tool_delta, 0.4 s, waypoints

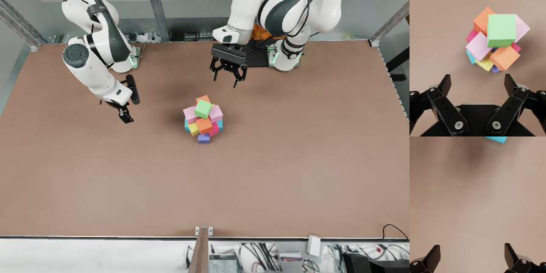R -360 718 368, 0 100 0, 34 0 -94, 88. L 75 643 468, -18 90 -40, -91 0 41, 88. Camera 935, -2 94 33, 100 2 0

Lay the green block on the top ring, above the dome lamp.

R500500500500500500501 L490499491499498501499
